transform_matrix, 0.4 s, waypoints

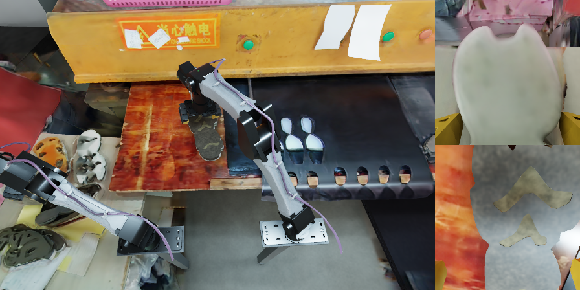R 415 60 221, 14 11 -98, 22 -97 -8, 93. L 252 797 55, 12 61 -78, 99 -14 4, 72. Camera -154 4 970, 51 -1 -86, -5 -100 -2
right matrix: 0.967 0.215 0.137 0.415 0.202 -0.973 0.108 0.060 0.156 -0.077 -0.985 0.221; gripper: 0.093
left matrix: 0.082 0.989 0.119 0.252 0.779 -0.139 0.612 0.797 0.622 0.043 -0.782 0.055; gripper: 0.072

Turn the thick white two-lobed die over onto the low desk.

right matrix: 0.977 0.206 0.045 0.399 0.206 -0.978 0.006 0.048 0.046 0.004 -0.999 0.191
left matrix: 0.096 0.990 0.102 0.244 0.795 -0.138 0.590 0.795 0.598 0.024 -0.801 0.047; gripper: 0.030
